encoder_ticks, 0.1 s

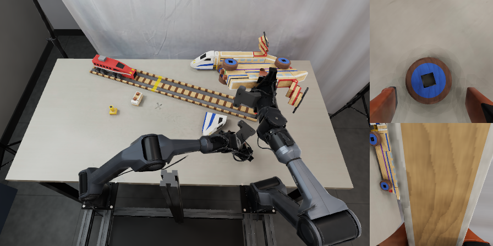R joints 9 55 -39 -73 21 -7, 318 -276 325, 97 -8 -24, 24 -9 97, 31. L joints -77 139 -115 18 47 -38, 204 -245 37, 34 -34 -88, -72 -70 -1, 70. Camera -192 -49 903, 50 3 -86, 3 -100 -2
2153,2670,1609,1216,2287,1972,31,1172,3634,737,2251,2578,1610,70

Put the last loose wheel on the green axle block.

2153,2670,1609,1216,2287,1972,18,1183,3653,717,2246,2563,1611,72
